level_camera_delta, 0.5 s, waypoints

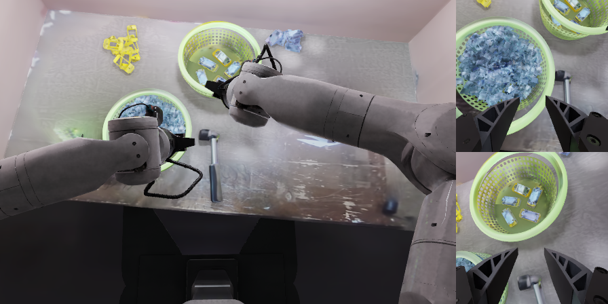R 36 749 356, -14 90 42, 93 26 -25, 38. L -109 743 233, 7 94 34, 99 -10 7, 48. Camera 869, 4 96 27, 100 -4 0

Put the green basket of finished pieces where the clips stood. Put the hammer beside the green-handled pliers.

R515500520501504500501 L530505495499501497501
